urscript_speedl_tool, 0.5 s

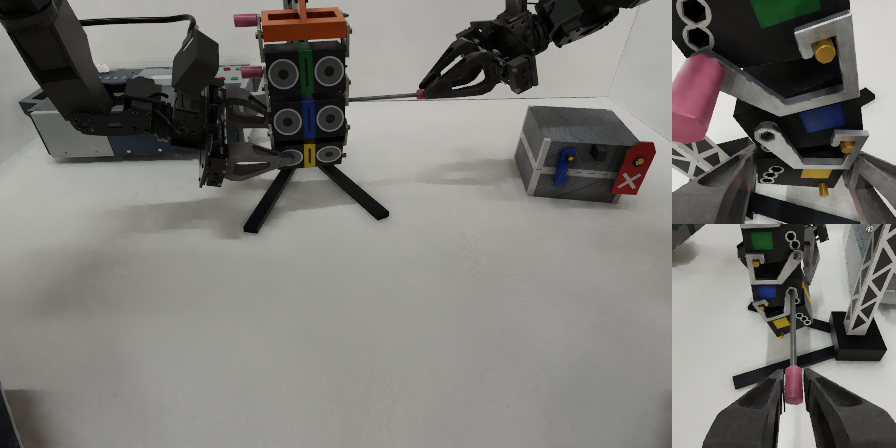R 117 177 509, -90 40 -16, -18 -1 98, 11. L -77 230 475, 90 33 29, 14 41 -90, 54. Camera 315, -1 61 79, 100 2 0

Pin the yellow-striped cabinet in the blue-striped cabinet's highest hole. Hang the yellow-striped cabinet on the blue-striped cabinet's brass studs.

speedl(in_tool([0.010, 0.001, 0.025, 0.00, 0.00, 0.00]), a=5) # right
rq_move(240) # right
speedl(in_tool([0.000, 0.001, 0.001, -0.01, 0.00, 0.00]), a=5) # left
rq_move(207) # left
